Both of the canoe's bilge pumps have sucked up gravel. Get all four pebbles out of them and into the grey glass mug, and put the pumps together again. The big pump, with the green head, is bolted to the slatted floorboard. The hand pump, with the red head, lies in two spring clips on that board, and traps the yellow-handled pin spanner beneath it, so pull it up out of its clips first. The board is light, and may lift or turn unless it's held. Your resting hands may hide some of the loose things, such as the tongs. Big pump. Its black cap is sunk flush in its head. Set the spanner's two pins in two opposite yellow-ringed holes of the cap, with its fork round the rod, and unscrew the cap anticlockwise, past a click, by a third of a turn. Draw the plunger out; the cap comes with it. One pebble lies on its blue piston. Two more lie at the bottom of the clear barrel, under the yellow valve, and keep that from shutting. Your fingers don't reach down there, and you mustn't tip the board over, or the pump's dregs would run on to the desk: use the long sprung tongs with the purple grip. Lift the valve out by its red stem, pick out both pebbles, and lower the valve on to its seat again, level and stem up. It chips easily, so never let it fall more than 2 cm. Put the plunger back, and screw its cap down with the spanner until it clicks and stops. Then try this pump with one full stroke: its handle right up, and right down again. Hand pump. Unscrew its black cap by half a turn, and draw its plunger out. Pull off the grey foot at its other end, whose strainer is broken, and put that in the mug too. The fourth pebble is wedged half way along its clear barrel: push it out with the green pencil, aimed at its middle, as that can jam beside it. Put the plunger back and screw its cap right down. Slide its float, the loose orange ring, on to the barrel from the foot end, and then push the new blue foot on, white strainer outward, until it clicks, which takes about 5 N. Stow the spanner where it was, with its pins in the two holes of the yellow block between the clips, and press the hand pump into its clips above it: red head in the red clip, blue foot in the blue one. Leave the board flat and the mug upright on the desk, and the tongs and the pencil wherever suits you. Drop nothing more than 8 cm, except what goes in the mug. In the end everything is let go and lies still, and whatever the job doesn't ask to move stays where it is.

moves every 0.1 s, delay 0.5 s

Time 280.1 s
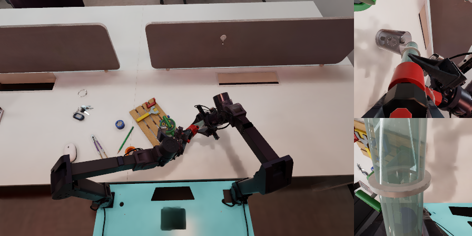C561 R513704348434575509549552430035 L509695337556543571524410536042

L501497500537525541490
L501497500537526541490
L500497500538526541490
L501496500538526541490
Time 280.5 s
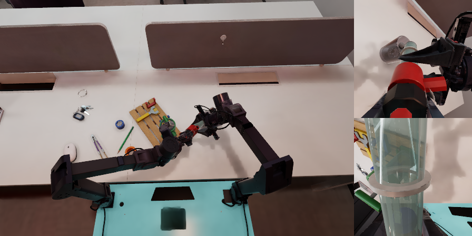C561 R513704348434575509549552430035 L509695338557543570567426490042

L501496500538526540490
L501496500537526540490
L501496499537526540490
L501497499537526540490
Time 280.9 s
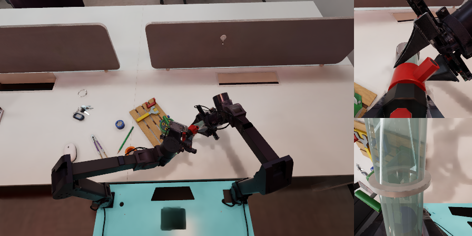C561 R513704348434575508549551430035 L509695338557544569581482444042

L501497499537526540490
L502497499537526540490
R501502501 L502498498537527541490
R501502501 L502498498537527541490
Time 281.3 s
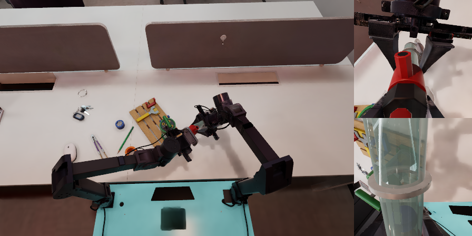C561 R513704347433574508549551429035 L509695338557544569550548428042

R501502501 L501499498537527541490
R501502502 L501499499537526541490
R501502501 L501499499524517526490
R501502501 L500498499511508511490
